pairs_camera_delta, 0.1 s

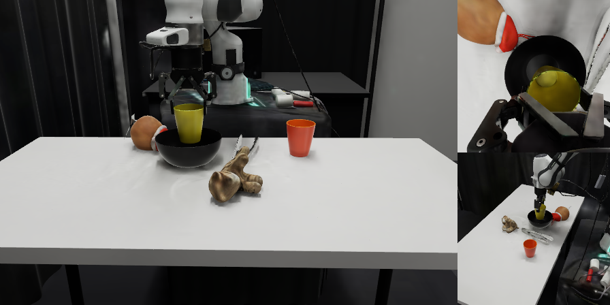R -99 -98 974, 1 94 34, 100 0 -1, 77. Camera 373, -1 -94 -34

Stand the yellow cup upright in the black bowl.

position x=-3 y=+20 z=+6 rotation rx=-0.1 ry=-0.1 rz=+0.0 grip=-40
